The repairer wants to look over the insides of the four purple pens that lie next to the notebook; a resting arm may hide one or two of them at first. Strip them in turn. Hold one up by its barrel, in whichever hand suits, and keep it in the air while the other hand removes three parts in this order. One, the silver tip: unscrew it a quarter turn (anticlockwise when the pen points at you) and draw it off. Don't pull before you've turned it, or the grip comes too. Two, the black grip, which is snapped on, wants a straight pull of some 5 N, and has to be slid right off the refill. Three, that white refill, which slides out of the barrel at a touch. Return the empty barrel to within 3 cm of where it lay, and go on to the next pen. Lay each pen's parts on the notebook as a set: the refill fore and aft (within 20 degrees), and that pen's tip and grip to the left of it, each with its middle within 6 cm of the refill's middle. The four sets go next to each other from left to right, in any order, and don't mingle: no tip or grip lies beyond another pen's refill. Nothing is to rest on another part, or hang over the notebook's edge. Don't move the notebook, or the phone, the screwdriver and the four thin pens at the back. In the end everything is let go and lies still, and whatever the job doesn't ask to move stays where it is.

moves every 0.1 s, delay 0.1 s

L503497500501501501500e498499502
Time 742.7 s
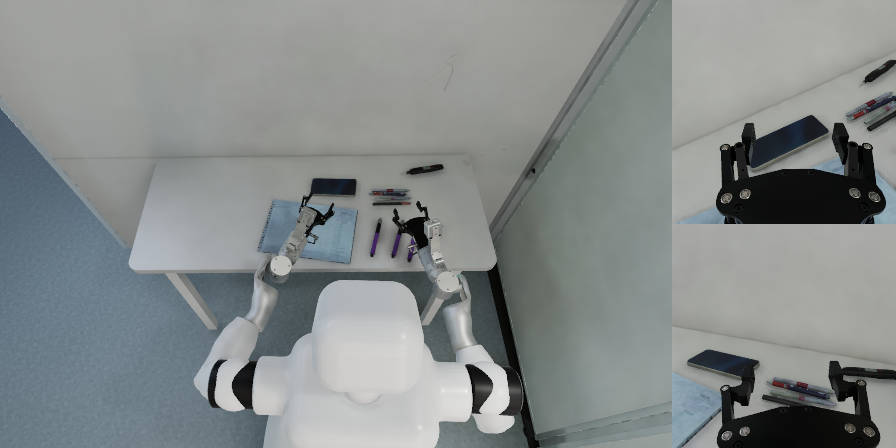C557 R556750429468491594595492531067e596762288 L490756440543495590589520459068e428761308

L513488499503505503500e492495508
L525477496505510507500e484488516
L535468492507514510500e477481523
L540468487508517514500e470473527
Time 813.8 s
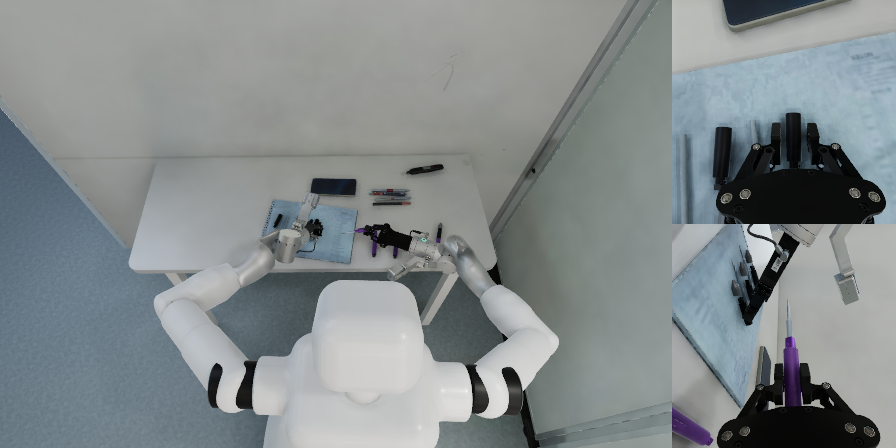C557 R525766417409508540497401514014e618736323 L485786437530564571593499462023e408724337

L500466488501521500500
L504467482501526500500
L504472476501527501500
L507474473501527501500
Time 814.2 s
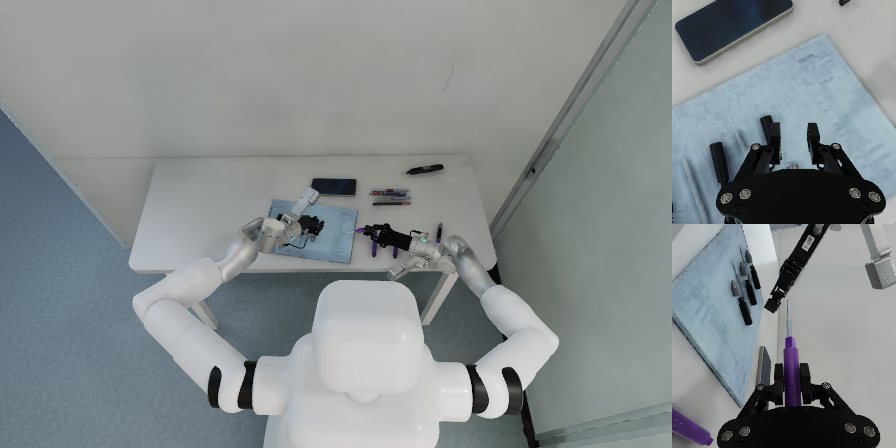C557 R525766417409508540497401514014e618736323 L489773430553563557573499432023e402715335

L511479471501527501495
L514481472501527500495
L519485476501526500500
L521487482501525500500
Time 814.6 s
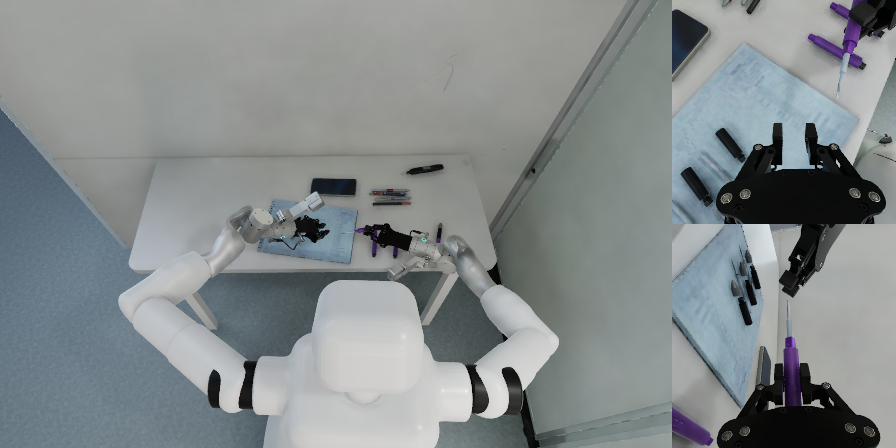C557 R525766417409508540497401514014e618736323 L495766417571562532541500409019e400709335

L521492489500519500500
L516495497500512500500
L508498499500506500500
L502499500
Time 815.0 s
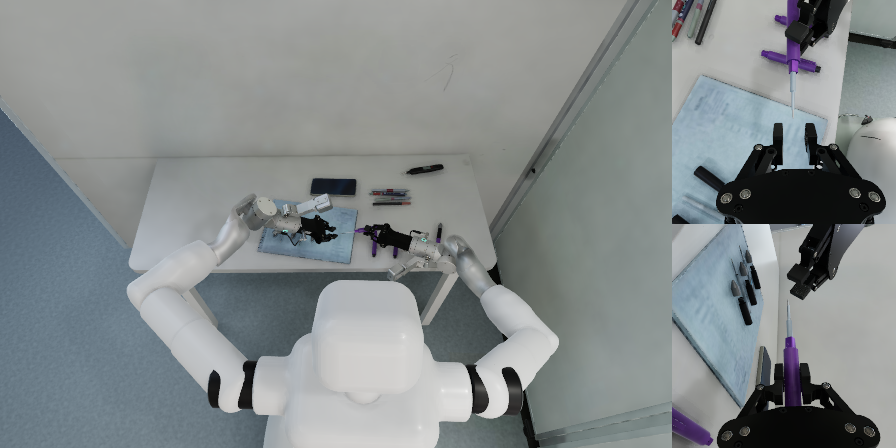C557 R525766417409508540497401514014e618736323 L502764414577562517522499402019e403708339

hold
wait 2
L504501502
L508502503
L518504505500501501500
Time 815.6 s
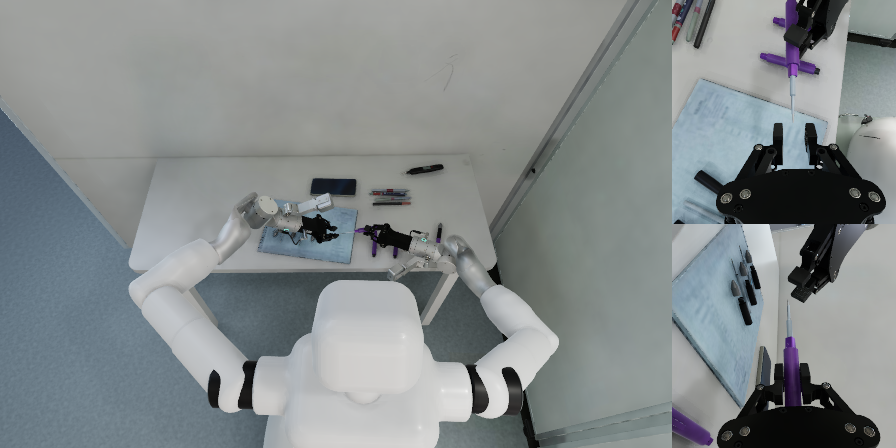C557 R525766417409508540497401514014e618736323 L503764415577562517522500402019e405708341

L525507506500502502500
L526507505
L523505505
L515504503
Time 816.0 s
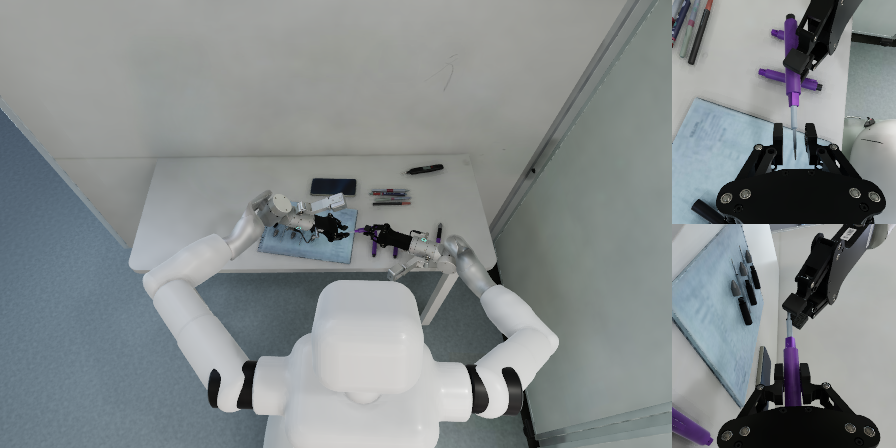C557 R525766417409508540497401514014e618736323 L512766417576563516520501402019e410709345

L509503501
L503502500499500501482
L501502500499500501482
L501501500499500500490
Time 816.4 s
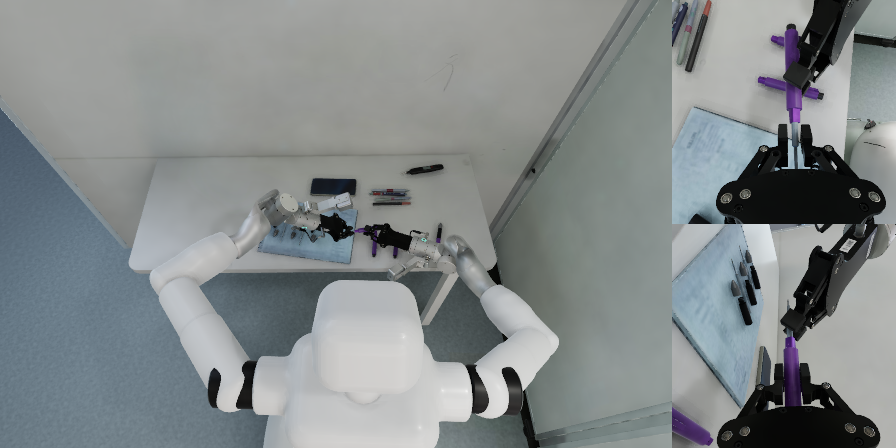C557 R525766417409508540497401514014e618736323 L514767417576564515520500402004e412709347

hold
L497500499
L494500499
L483501496
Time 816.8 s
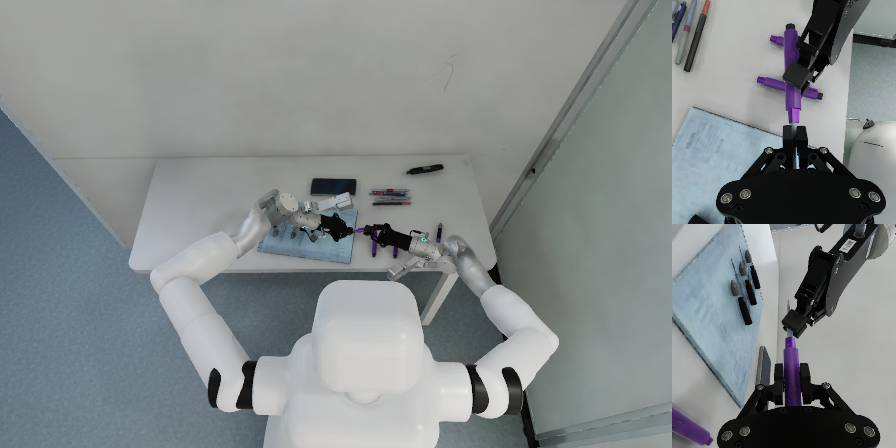C557 R524765417408508539497401514014e618736323 L514766417576564515519500402003e411709346

L472501494
R502501501 L462502492
L460501491
L468501493
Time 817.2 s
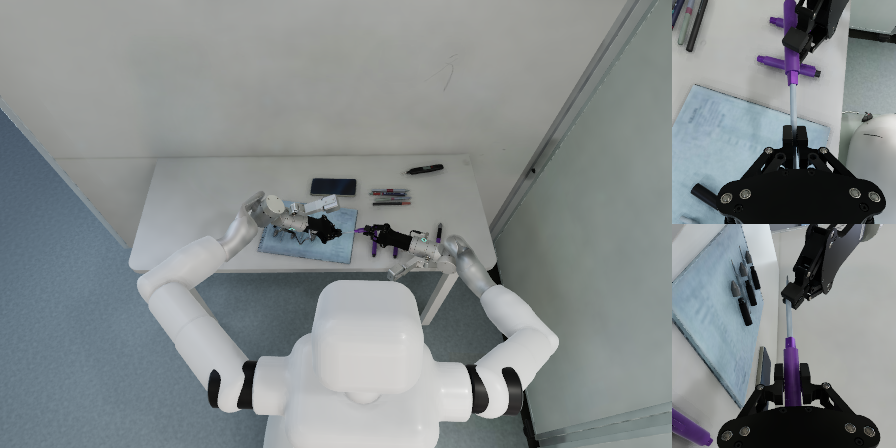C557 R525766417408508539497401514014e618736323 L501767414576564515519500402004e406708341

L478500495
R502500501497503499490 L488501498500496500497
R505501501494507499490 L491502502500491500497
R511501500490513499490 L491506506500483500497
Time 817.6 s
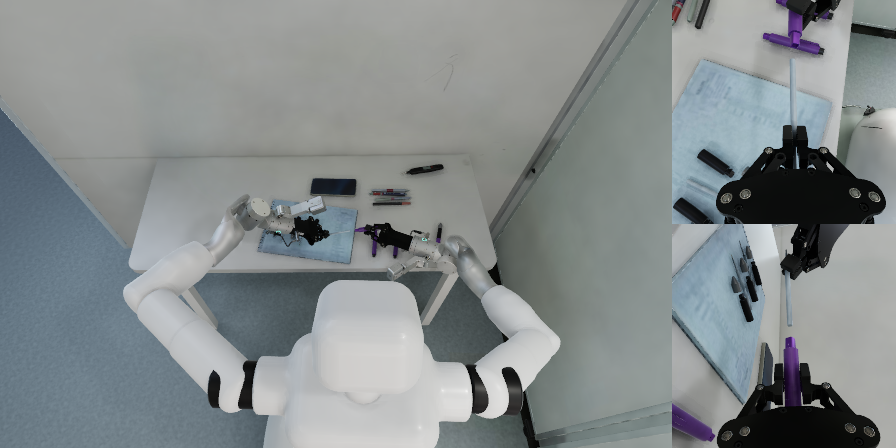C557 R526766418410510543497402517014e619735322 L495767414575564518524500403004e401707337

R515503500486518499490 L489508509500477500497
R517502498485520500490 L491513509499474500497
R516503497484521501490 L494515510499473500497
R516504497484522503490 L497517508499473499497
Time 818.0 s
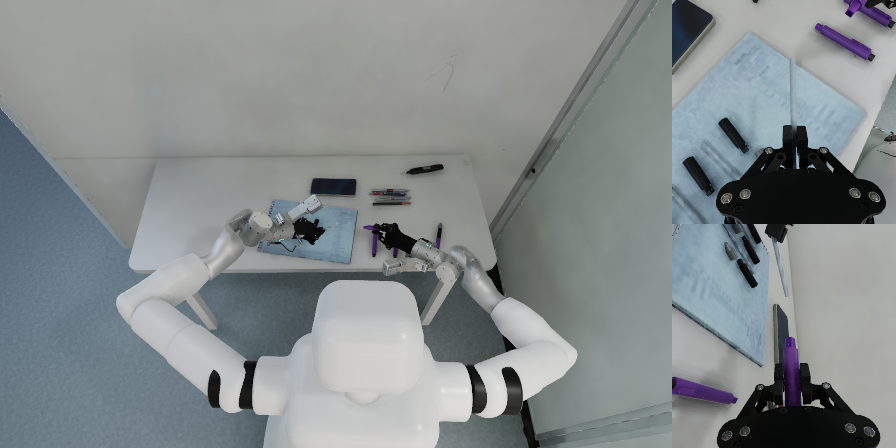C557 R534767419428523565506408539014e626734313 L491771421561564547560501420004e399711332

R516503497484521504490 L499519507499474499497
R516504497484521505490 L502521504499474499497
R517504498485522506490 L504521503499474499497
R516505497486522508490e501503493 L505522501499474499497
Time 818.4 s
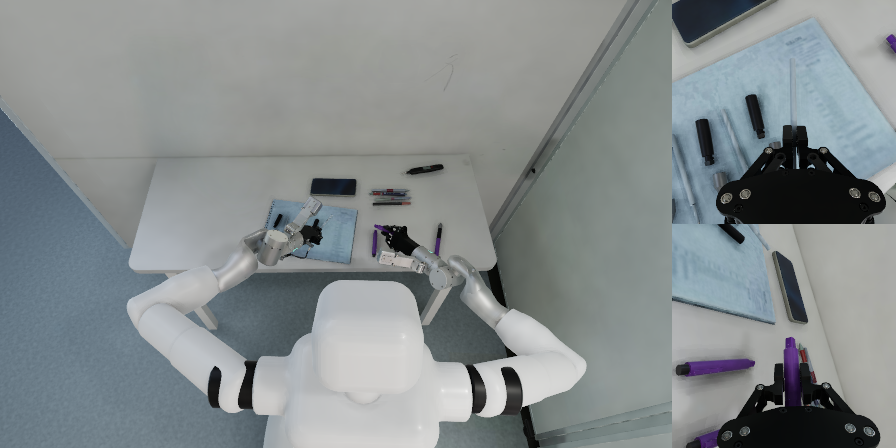C557 R542769419450535579529420553014e628734307 L488779425538564567587501451004e402720333

R516505498486522509490e498505495 L506522500499474499497
R516506498487521510490 L507521497499480499497
R515505499488521511490 L507520497499486499497
R516507499489522512490 L503515499500493499497
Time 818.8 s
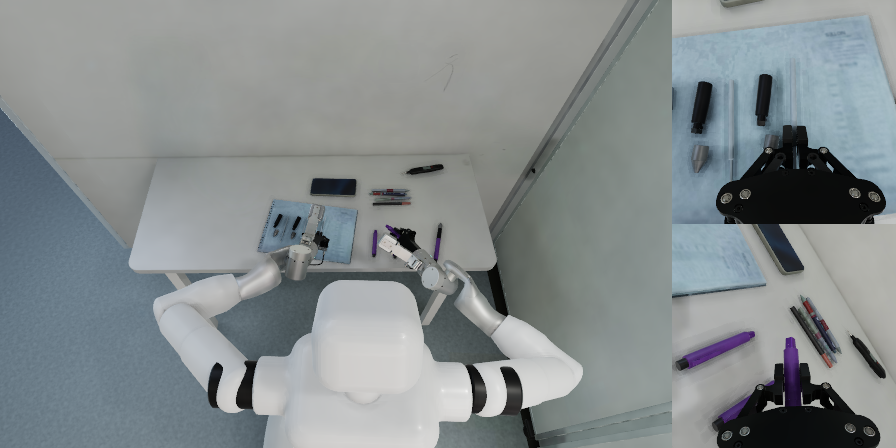C557 R550772419471545585557437553014e625739304 L488787425515564576598501479004e409728336

R515507499490522513490 L503510499
R515509499491522515490 L500505499
R516509500492523515490 L501503499
R516511499492523516490 L501502499
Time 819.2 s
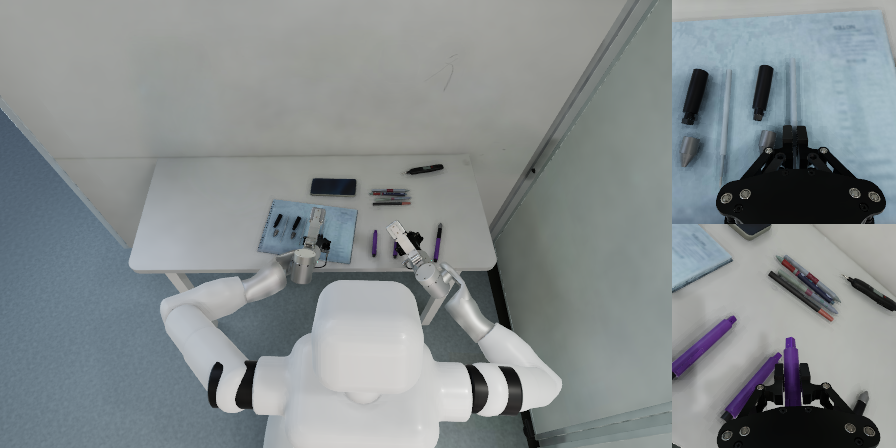C557 R557775419490551585583457536014e616749300 L489789425515563576598500481004e411731336

R515512499494523516490e466526486
R515515499495523516490e464524485
R513517499496523517490
R510519499498523518490
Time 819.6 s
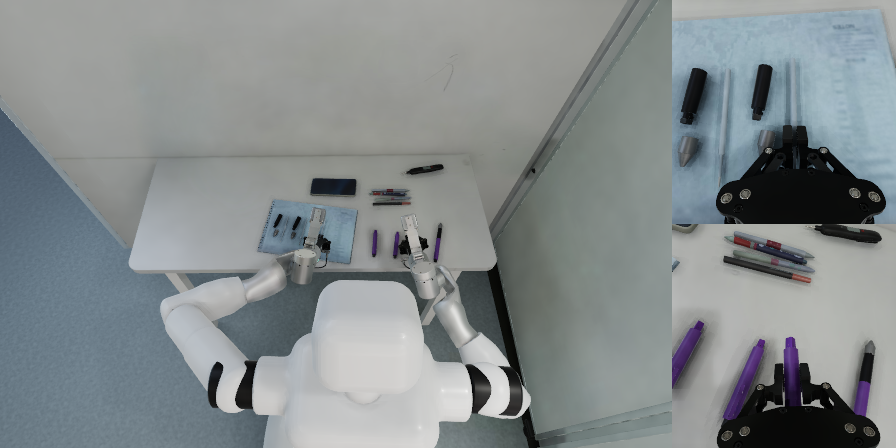C557 R563780419505556583598480508014e601759295 L489789425515563576598500481004e411731336

R508520499499523517490
R505521498499518513490
R502520499499513510490e480505494
R502515499499507506490e493502498
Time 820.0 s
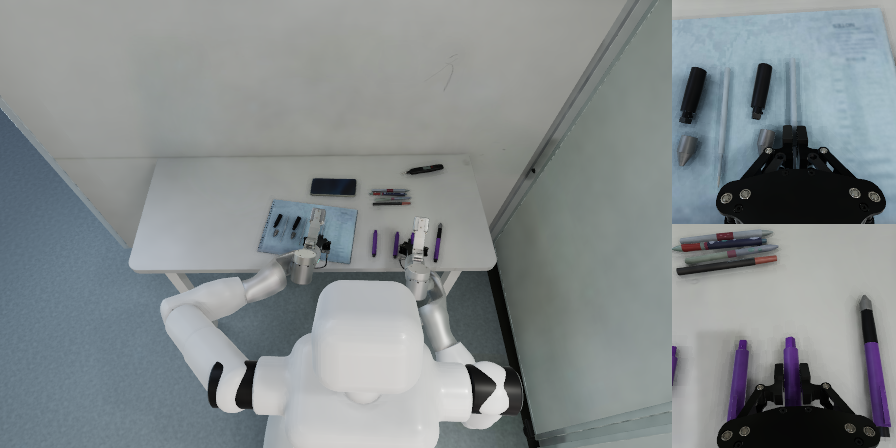C557 R566787419516557580598499482014e587765291 L489789425515563576598500481004e411731336

R500509499
R499504500
R499502500
hold
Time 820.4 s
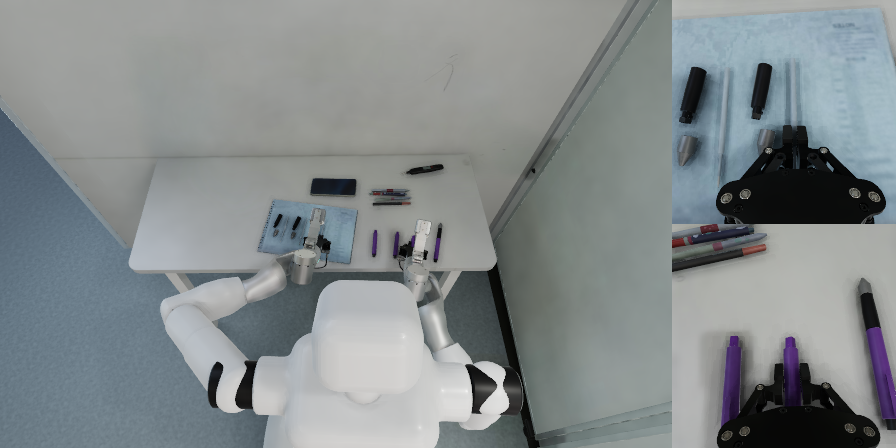C557 R566790419516558580598501480014e586765290 L489789425515563576598500481004e411731336

hold
R499495500500500500514 L500496500500500500514
R499490500500500500511 L500493500500500500511
R509475498499501500509 L500481500500500500509
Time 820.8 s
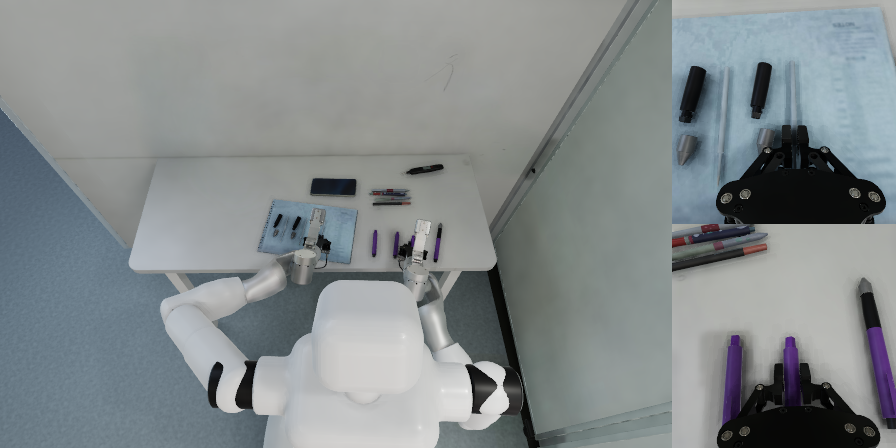C557 R566788419516558580598500480022e585765290 L489789425515564575598500481013e411730336

R518464496498502501500 L498469500
R536464494497503501500 L498459495
R549471491496504501500 L497456489
R546483492497504500500e525494500 L497466488
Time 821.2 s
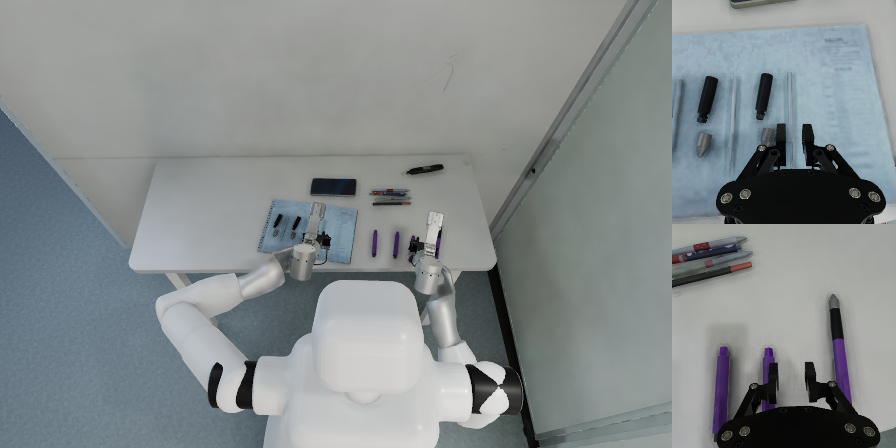C557 R578777415517563576597501477023e587765291 L489776422515564575598499481014e409727336

R533493494498502500500e529493499 L496477489
R517498497 L497490493
R506498499 L498495499
L499497501
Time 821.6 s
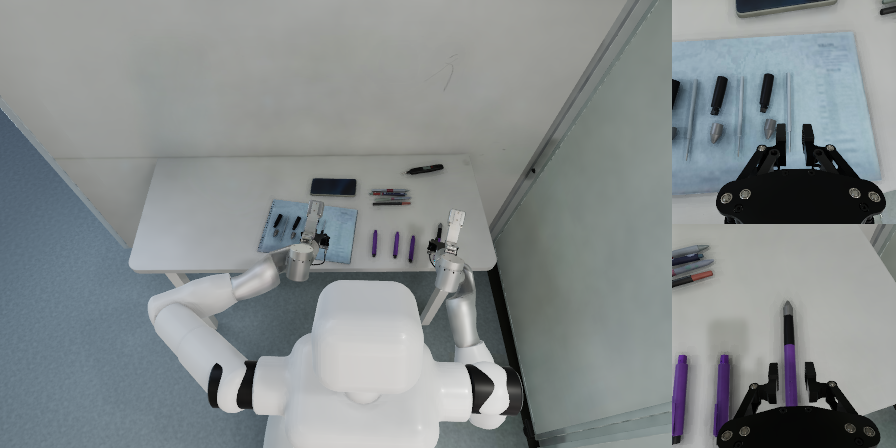C557 R586775413518565574597500476023e593763291 L488771419515564575598499481014e406725335

L499497501
L499497501
L499497501
L499498500
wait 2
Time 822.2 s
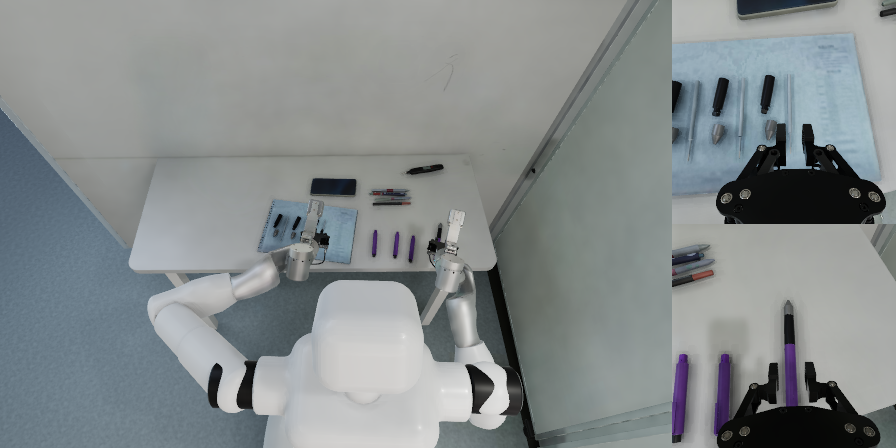C557 R586775413518565574597500476023e593763291 L488770419515564576598500481014e406725335

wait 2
R501505503
R501511507
R501522512
R502530514e518493507
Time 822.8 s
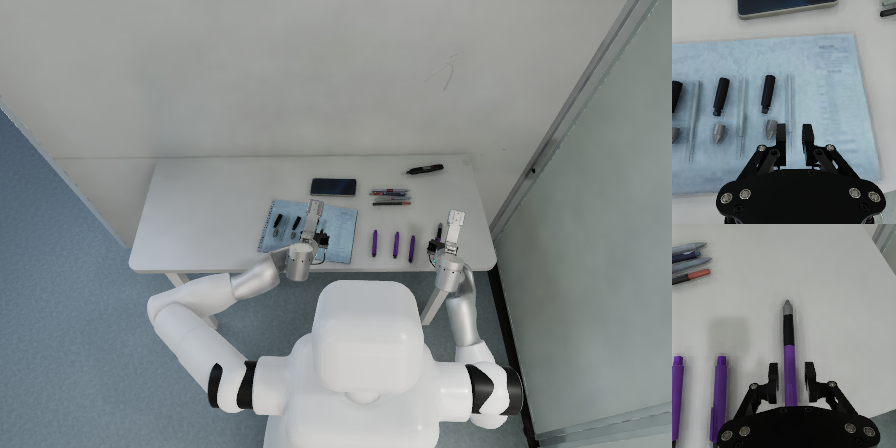C557 R586779416518564574597501475023e595762291 L488770419515564576598500481014e406725335

R502531510e517493505
R501527506
R499517503
R500510501
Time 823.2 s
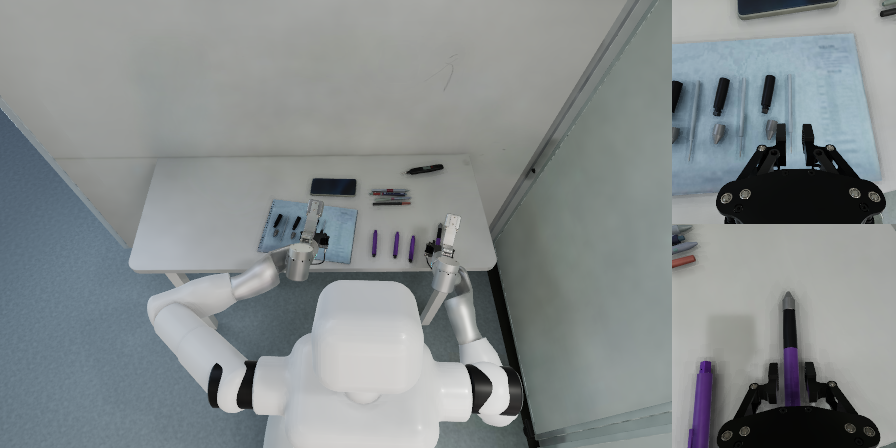C557 R587789419518565574597500476023e599761292 L488770419515564576598500481014e406725335

R500503501
hold
hold
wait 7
R499501499500501500476 L500500500500500500514
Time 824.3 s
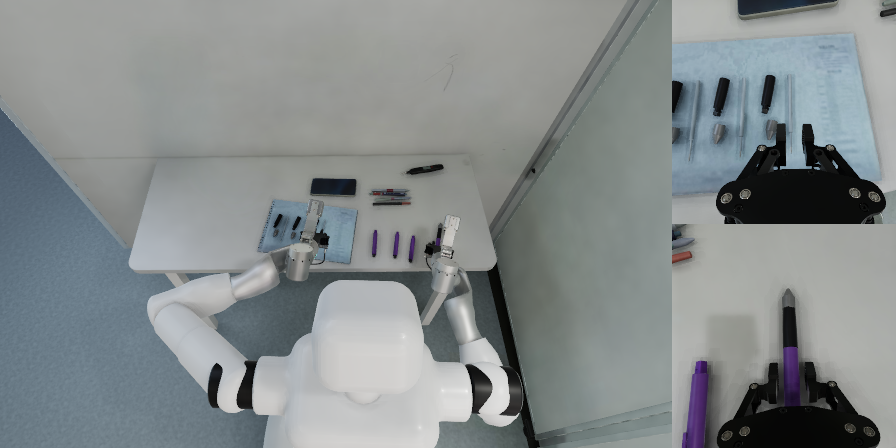C557 R587790419518564574597500476023e599761292 L488770419515564576598500481014e406725335

R499501499500501500476 L500500500500500500514
R499501499500500501486 L500500500500500500510
R499500500500500501488
R499496500500499500488 L501498500501502501500
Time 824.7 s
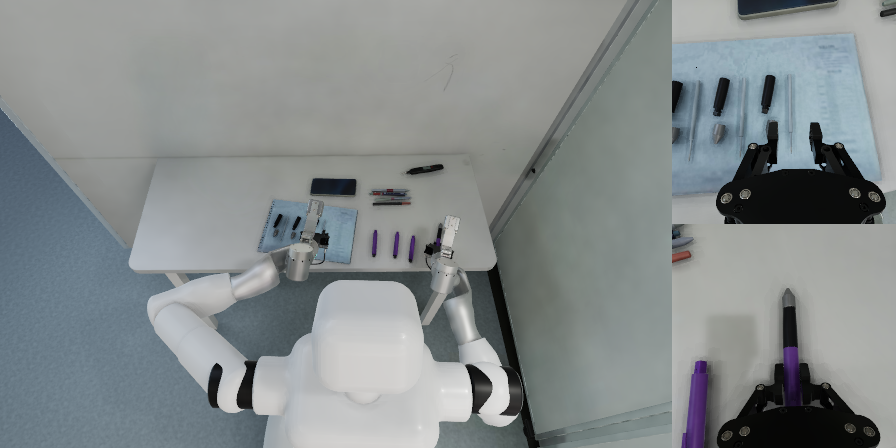C557 R587790419519564574597501475013e599761292 L488770419515564576598500481027e406725335

R499491500500499500488 L502497500502504502500
R498482500500492498490 L505495498503509504500
R498473502501486497490 L507494496505513506500
R495469503502479495490 L508494495506514507500
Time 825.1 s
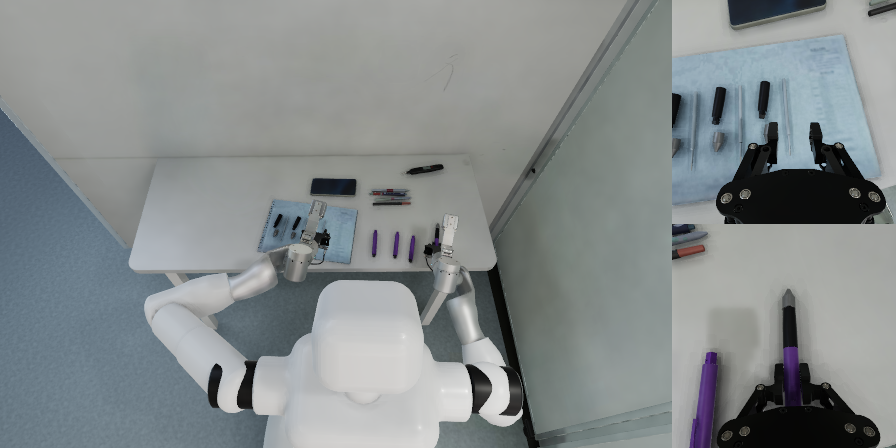C557 R585786418511566575599499487013e605757292 L490768419521560577595506469027e404723334

R491471502502475494490 L509496494505514507500
R487475501502473494490e555455512 L511497494505514507500
R484478501503473493490e549451515 L511497495506514507500
R482481501503472493490 L512498494506515507500
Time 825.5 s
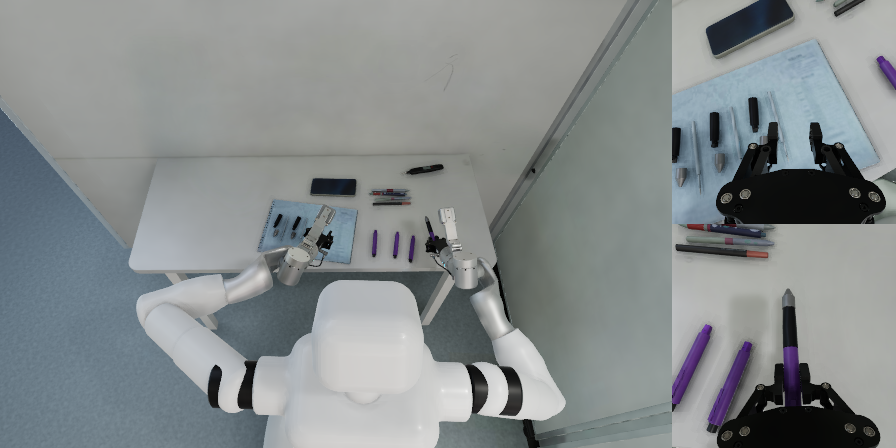C557 R579777418486564575597492525013e623743295 L494765417531556577586518452027e402720333

R479484501503472494490 L511498494506515507500
R480485502504473494490 L511498494506514507500
R478486502505473494490 L511499494506514507500
R478487502505473495490 L512499494505515507500
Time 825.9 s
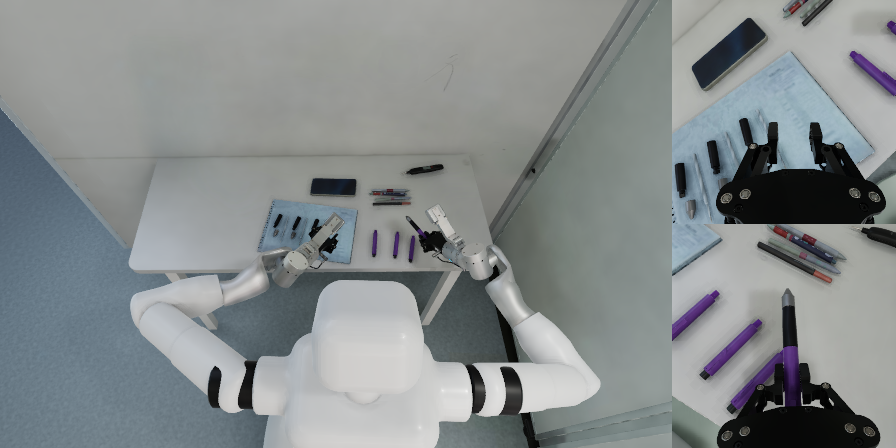C557 R569772417462564567578483561013e632730302 L500764414542552574571531437027e400716332

R477488502505473496490 L511500495505515507500
R478489502506473497490 L510499497506514507500
R476489502506473497490 L510500497506514507500
R476491502506473497490 L511499497506514507500
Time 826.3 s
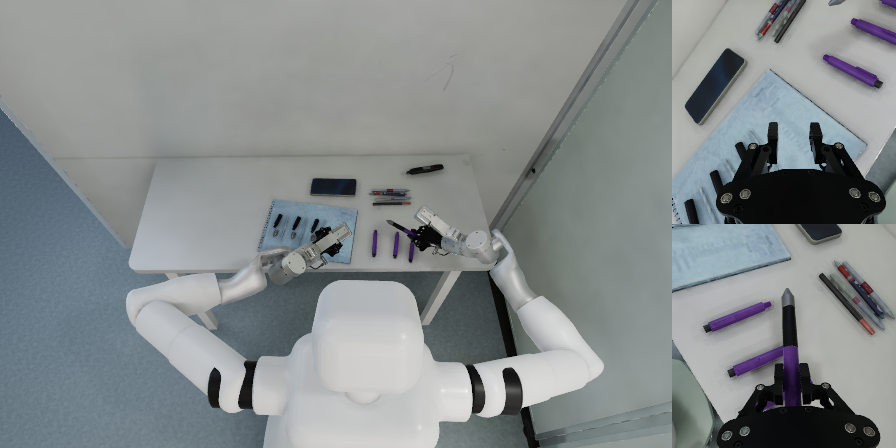C557 R559769417441563551547475585013e632726311 L505763412553550568553543427027e399713333

R475490502507472498490 L511500497506514507500
R476491502507473499490 L512500498506514507500
R476492503507473500490 L513500498506514507500
R476493502507474500490e477493537 L513500499506514506500
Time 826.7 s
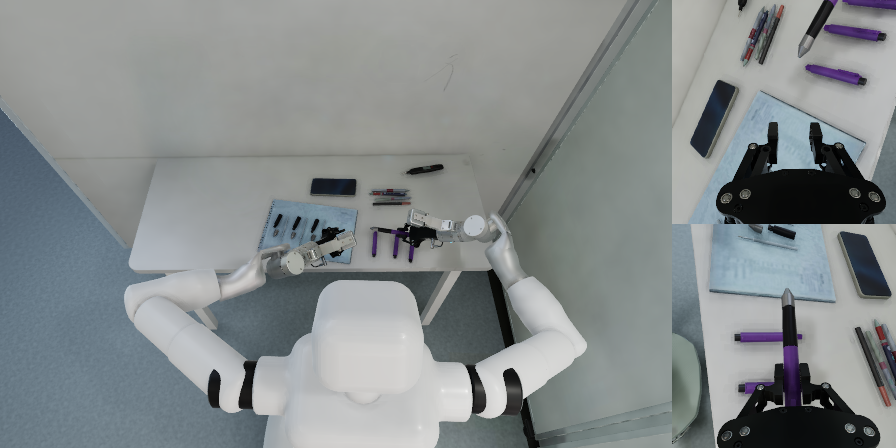C557 R548767416425560528509467594013e625725323 L510762411562550561533555423027e400710335

R477493503506475500490e474489537 L513500500506514506500
R483494503505481500490 L509501501504510505500
R488495504504488500490 L507501501502507504500
R496497502502494500490 L504501500501504502500
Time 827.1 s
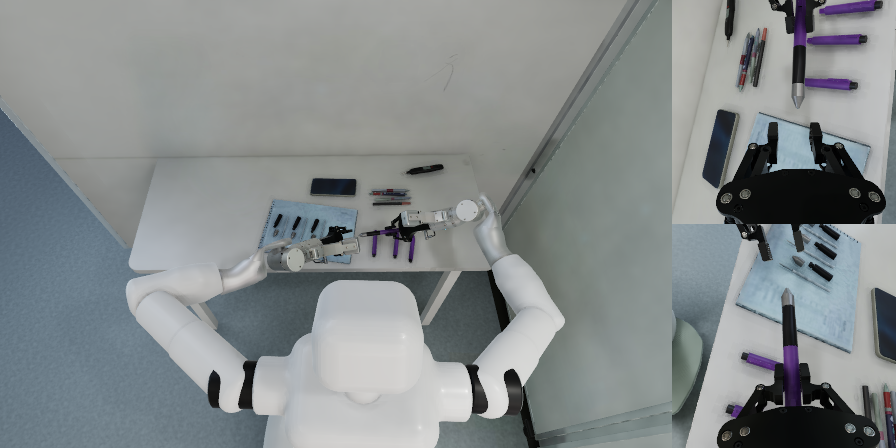C557 R541766416420559511483461590013e618724334 L513762410567550555517561423027e401708337

R498497502 L502501500
R500498501 L501502499
R499497501 L501502499
R499497501 L501502499
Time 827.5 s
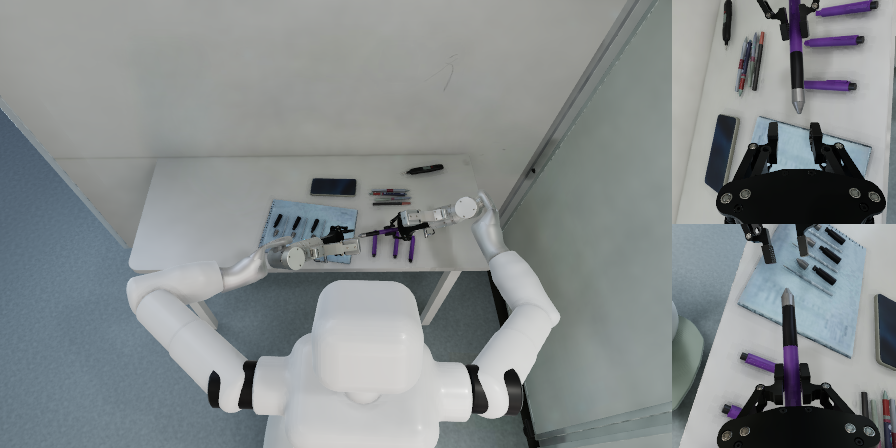C557 R541766416420559509481460590013e616723336 L514762410567550554516562423027e401707337

R499497500 L501502499
R499498500
R499498500
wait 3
L505503503
L510506506
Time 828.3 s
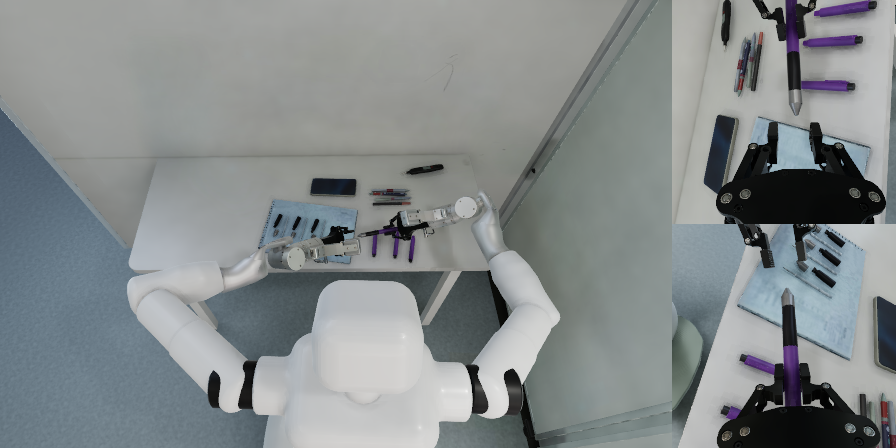C557 R541765416420559509481460590013e616723336 L515763411567550554516562423027e403708339

L519510509
L524513512
L519510509
L512505505
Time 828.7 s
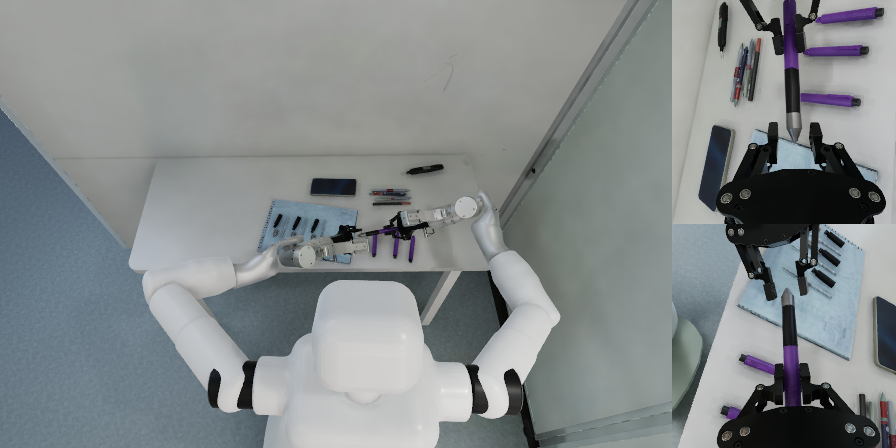C557 R541765416420559509481460590013e616723336 L522767414568550554516562423027e408710343

L505502503500499500473
L502500502500499500473
L500499501500499500483
L500500500499500500488
